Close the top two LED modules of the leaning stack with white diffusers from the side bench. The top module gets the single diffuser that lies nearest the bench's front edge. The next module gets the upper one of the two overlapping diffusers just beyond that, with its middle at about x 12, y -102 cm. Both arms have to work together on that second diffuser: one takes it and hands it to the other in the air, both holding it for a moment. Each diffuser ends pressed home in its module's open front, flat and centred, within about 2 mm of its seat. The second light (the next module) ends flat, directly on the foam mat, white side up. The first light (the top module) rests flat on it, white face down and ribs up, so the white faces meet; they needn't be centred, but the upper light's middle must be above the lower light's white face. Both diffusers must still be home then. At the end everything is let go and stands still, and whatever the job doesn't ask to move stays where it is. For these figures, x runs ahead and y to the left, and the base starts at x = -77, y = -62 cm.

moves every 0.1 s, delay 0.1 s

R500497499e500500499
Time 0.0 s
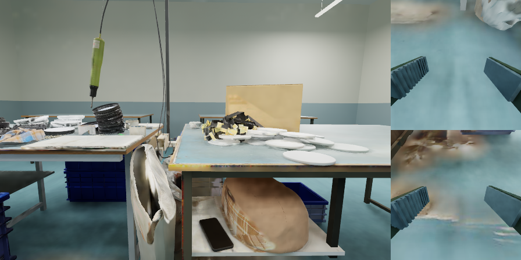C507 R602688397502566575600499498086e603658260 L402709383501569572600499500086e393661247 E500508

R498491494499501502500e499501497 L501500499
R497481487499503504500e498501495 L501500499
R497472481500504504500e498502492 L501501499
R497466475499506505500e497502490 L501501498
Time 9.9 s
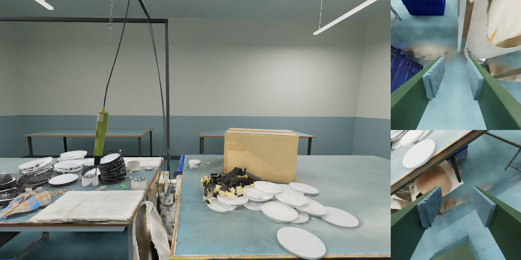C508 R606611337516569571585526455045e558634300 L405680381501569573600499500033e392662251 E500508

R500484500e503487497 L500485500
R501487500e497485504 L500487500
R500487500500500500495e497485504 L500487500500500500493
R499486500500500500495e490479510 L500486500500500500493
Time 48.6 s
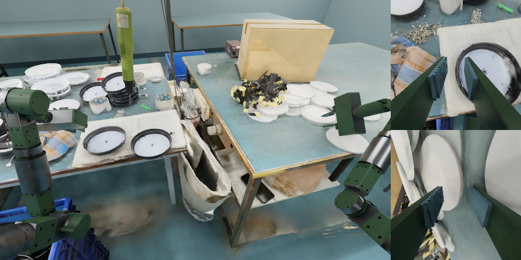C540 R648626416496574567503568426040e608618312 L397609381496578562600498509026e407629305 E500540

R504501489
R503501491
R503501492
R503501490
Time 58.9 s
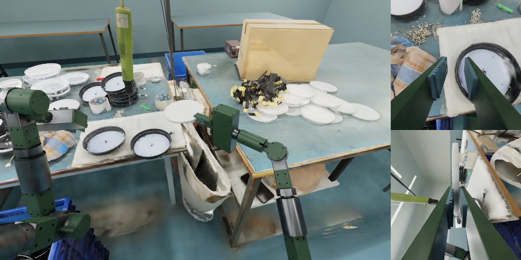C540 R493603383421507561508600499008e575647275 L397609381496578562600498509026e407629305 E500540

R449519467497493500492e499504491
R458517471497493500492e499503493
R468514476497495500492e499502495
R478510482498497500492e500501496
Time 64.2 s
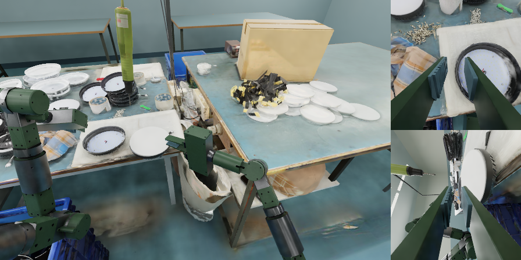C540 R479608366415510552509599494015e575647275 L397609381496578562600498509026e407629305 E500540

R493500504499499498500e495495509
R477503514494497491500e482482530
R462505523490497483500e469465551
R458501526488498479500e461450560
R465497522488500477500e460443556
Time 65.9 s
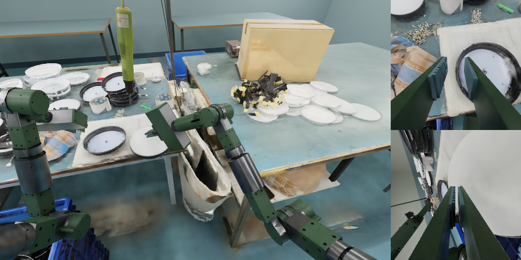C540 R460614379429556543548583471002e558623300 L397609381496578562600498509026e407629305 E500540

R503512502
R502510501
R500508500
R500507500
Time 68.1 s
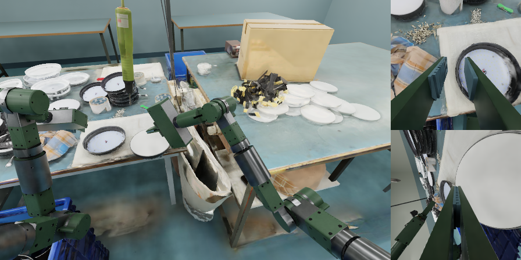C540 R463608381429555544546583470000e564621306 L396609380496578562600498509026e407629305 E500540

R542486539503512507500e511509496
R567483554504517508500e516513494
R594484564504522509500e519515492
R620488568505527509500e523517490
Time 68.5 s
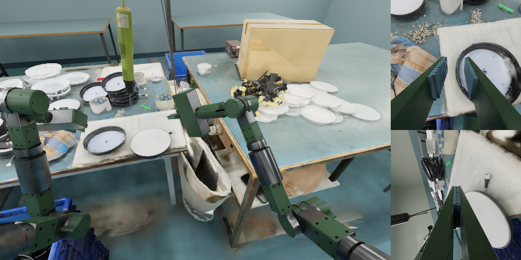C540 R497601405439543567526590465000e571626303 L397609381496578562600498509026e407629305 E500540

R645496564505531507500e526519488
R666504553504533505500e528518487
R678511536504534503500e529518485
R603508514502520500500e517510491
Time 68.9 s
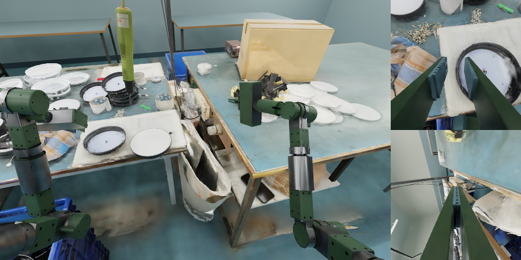C540 R561603424472535589504593464000e580632298 L397609381496578562600498509026e407629305 E500540

R603511502501520499500e516509491
R651515494502528499500e523512487
R661519481500530497500e526512486
R631516471499525496500e522510487
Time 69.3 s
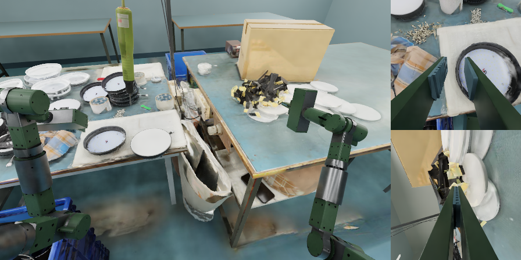C540 R617609421507535593493594466000e589638293 L397609381496578562600498509026e407629305 E500540

R597511472500518497500e516507490
R556506481500511498500e509504494
R519502493500504499500e503501498
R502500499
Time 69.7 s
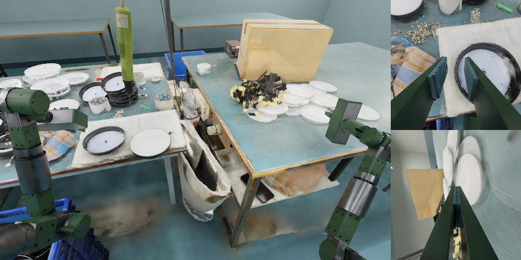C540 R644612412525534590491594467000e595640290 L397609381496578562600498509026e407629305 E500540

hold
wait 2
R500503502500500500528
R499506504500500500528
R499505503500500500515
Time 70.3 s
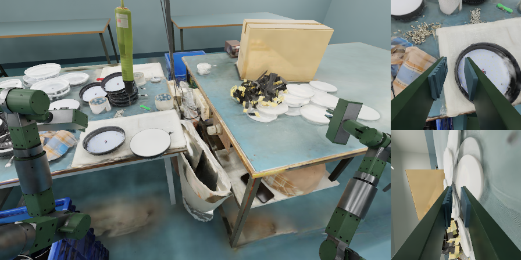C540 R644613413526534591491594467028e595640290 L397609381496578562600498509026e407629305 E500540

R500504502500500500529
R500505503500500500529
R499505503500500500513
R499503502
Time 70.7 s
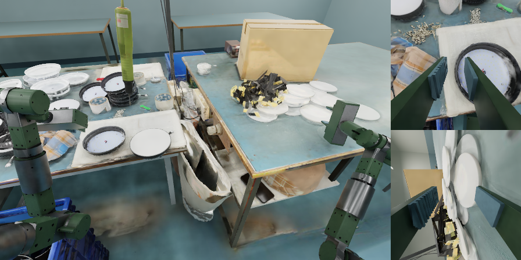C540 R644615414526534591491594467057e595641289 L397609381496578562600498509026e407629305 E500540

R500502502500500500528
R500503503500500500528
R500504503500500500512
R500503502
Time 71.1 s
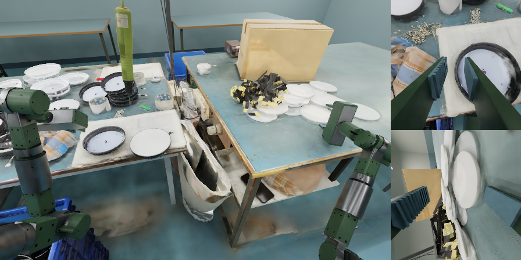C540 R644617415526534591491594467084e594641289 L397609381496578562600498509026e407629305 E500540

R499502502
R500501503
R501500503
R501500504
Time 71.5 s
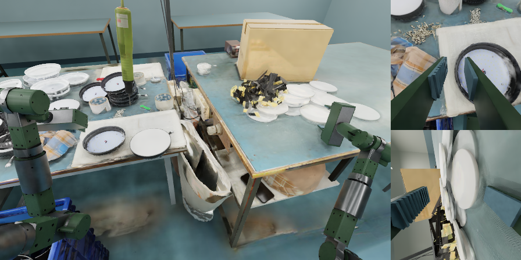C540 R644618417525534591491594467084e594641289 L397609381496578562600498509026e407629305 E500540

R501500504
R501500504
R501501504
R501500504
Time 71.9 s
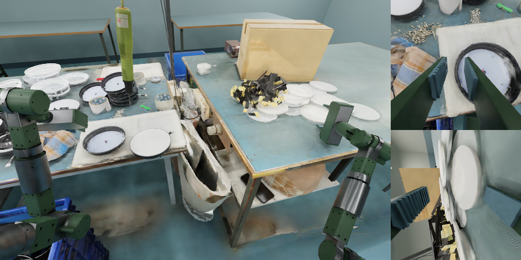C540 R644619418525534591490594467084e594640290 L397609381496578562600498509026e407629305 E500540

R501500504
R501500502
hold
hold
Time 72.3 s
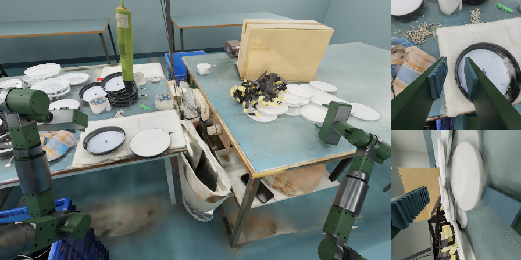C540 R644619419525534591490594467084e595639291 L397609381496578562600498509026e407629305 E500540

hold
R503499502
R505499503
R505499507
R504499511
R504499513
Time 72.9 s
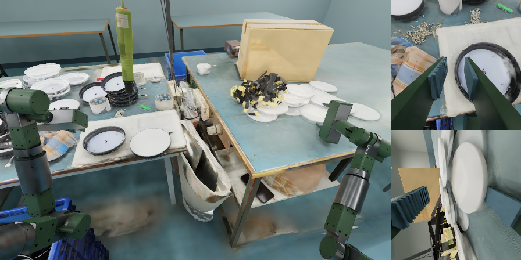C540 R645619423525534591491594467084e596638293 L397609381496578562600498509026e407629305 E500540

R504499513
R502499506500500500484
R500498500500500500484
R500498499500500500478
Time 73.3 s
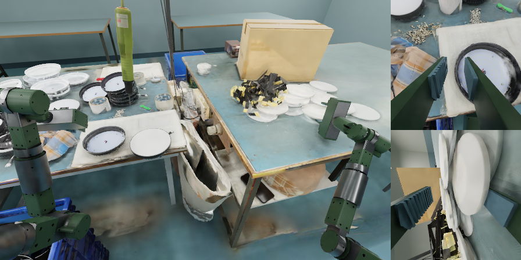C540 R646619425525534591491594467070e597637295 L397609381496578562600498509026e407629305 E500540

R500498499500500500481
R499499499499500500476
R500499498500500500481
R500498498500500500477
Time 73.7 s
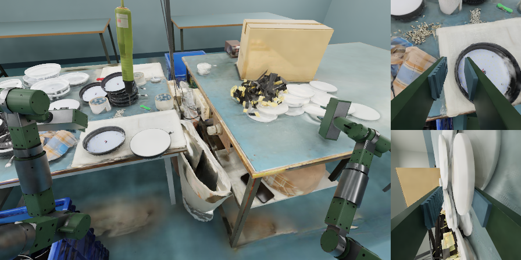C540 R646618425525534591491594467030e597637295 L397609381496578562600498509026e407629305 E500540

R499498499500500500480
R499498499500500500476
R500499499500500500481
R500499499500500500492
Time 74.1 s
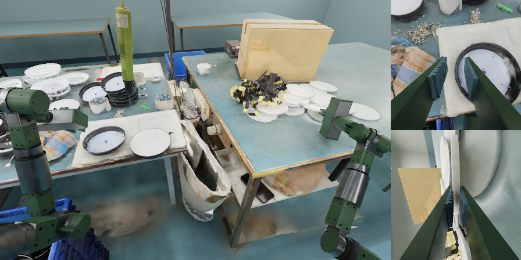C540 R647617424525534591491594468008e597637295 L397609381496578562600498509026e407629305 E500540

R500500499500500501492
R498498495500500501492
R497495490
R498497491
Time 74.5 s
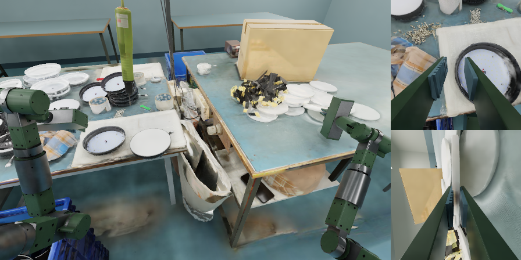C540 R647616422525534591491594467008e597637294 L397609381496578562600498509026e407629305 E500540

R499493493
R498490493
R498489493
R498488493
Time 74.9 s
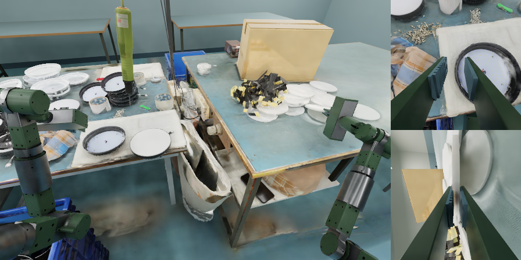C540 R646613419525534590491594467008e596637294 L397609381496578562600498509026e407629305 E500540

R498488493
R498487494
R498487494
R498487494
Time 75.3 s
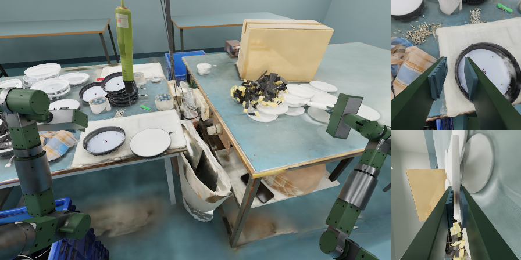C540 R645608416525534590491594467008e596637295 L397609381496578562600498509026e407629305 E500540

R498488494
R499491496
R499491495
R498488494
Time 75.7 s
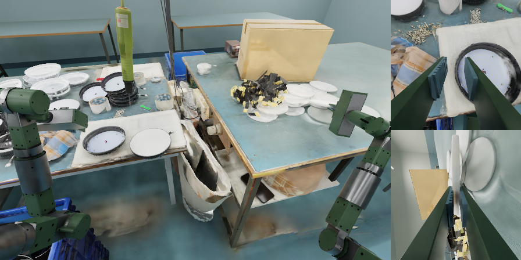C540 R645604413525534590490594467008e596636296 L397609381496578562600498509026e407629305 E500540

R498487494
R498487494
R498487493
R498487493
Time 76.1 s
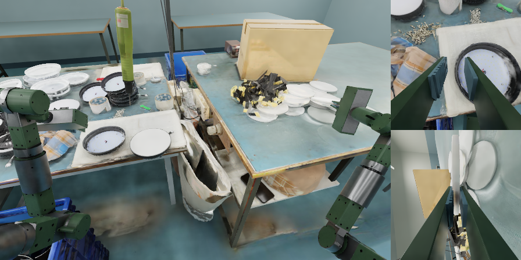C540 R644598411525534590490594467008e596635297 L397609381496578562600498509026e407629305 E500540

R498488494
R499493496
R500497499
hold
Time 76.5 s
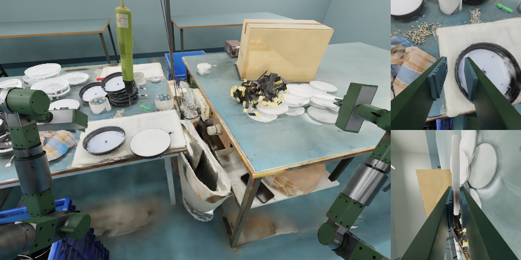C540 R643595409525534590490594467008e596634298 L397609381496578562600498509026e407629305 E500540

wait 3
R495498502501499499492e500500499
R480492505503497498492e500503497
R459484509505494496492e499505494
R438480511508491495492e499507491
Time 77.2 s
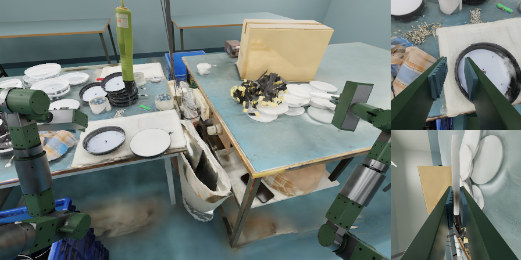C540 R634591411522530593495595471008e595635297 L397609381496578562600498509026e407629305 E500540

R419479510510487495492e499510488
R401482505510484495492e499511486
R386487496510481497492e499512484
R375494485510478498492e499513482
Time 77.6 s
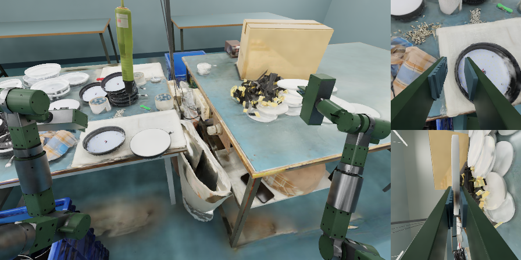C540 R585583413496511599507599489008e595640290 L397609381496578562600498509026e407629305 E500540

R370502473509477500492e500513481
R372510461507476501492e501512481
R379515451505476502492e501511482
R390519445502477504492e501509484
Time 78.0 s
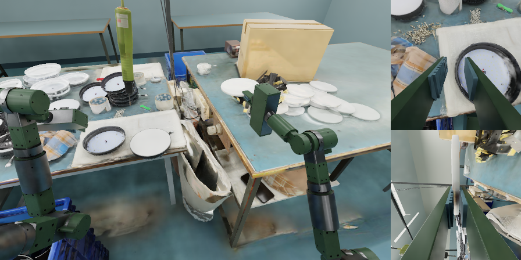C540 R530587395461501592505600501008e595645283 L397609381496578562600498509026e407629305 E500540

R408520443500479504492e502508486
R427518447499482503492e502506488
R448515459499487503492e501505491
R471508475500493502492e501503494
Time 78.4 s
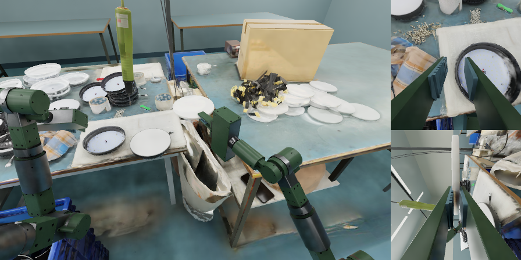C540 R502594376440499580500600501008e595648278 L397609381496578562600498509026e407629305 E500540

R490503490e500501498
hold
hold
hold
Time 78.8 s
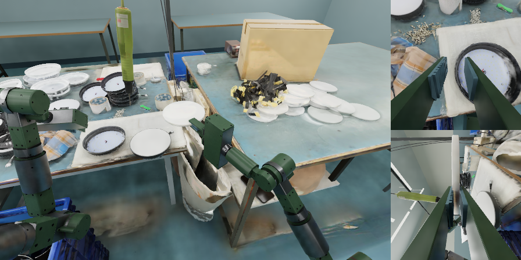C540 R500595374439499579500600501008e596648277 L397609381496578562600498509026e407630304 E500540

hold
L501500502500501502500e500501499
L504501507503504507500e500505495
L510501512506508514500e501511488
L518502517508513521500e502515483
L527501519511517527500e503519478
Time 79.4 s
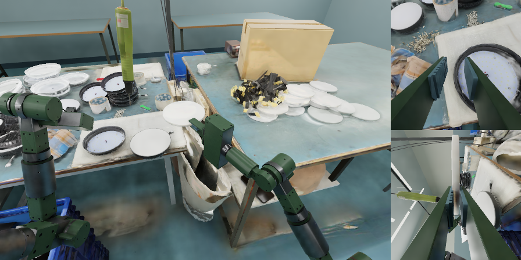C540 R500595374439499579500600501008e596648277 L403609387486569571597525495026e408635299 E500540

L539499518513520531500e504522473
L553496513515523533500e505523470
L567492506517526534500e505523467
L580489496518528535500e506522465
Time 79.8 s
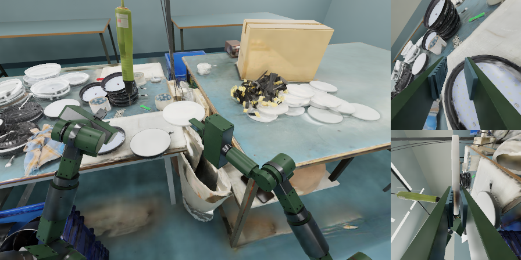C540 R500595374439499579500600501008e596648277 L424606391485545588571567477026e409643288 E500540

L589487483519528534500e506520464
L592485471520527530500e506518464
L589484461520525526500e506515466
L581484456519521522500e506512469
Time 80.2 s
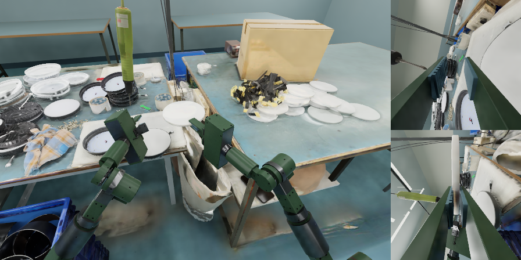C540 R500595374439499579500600501008e596648277 L468599377514510598516598487026e412651273 E500540

L568485456516518517500e506509474
L549488463512513512500e504506481
L528493477507507506500e502503489
L510497492503503502500e501501495
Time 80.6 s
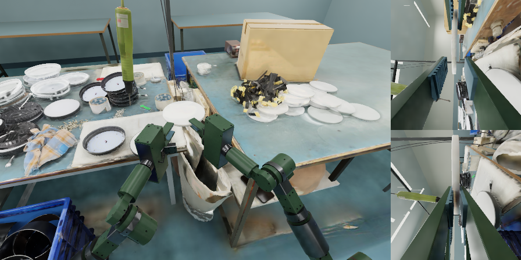C540 R500595374439499579500600501008e596648277 L486595364529499596500600501026e413654265 E500540

hold
hold
hold
hold
